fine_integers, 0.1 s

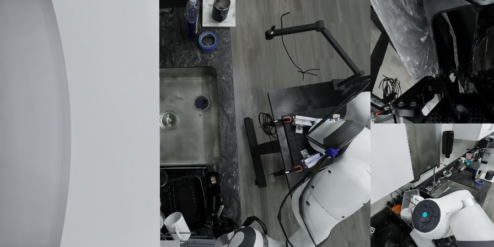R 579 243 181, 1 -41 -91, 94 -31 15, 23. Camera 667 31 1205, -1 -18 -98, -99 15 -1
57934,24278,18114,22732,15872,-3273,2346

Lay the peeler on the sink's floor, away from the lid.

57926,24363,18082,22650,15899,-3177,0
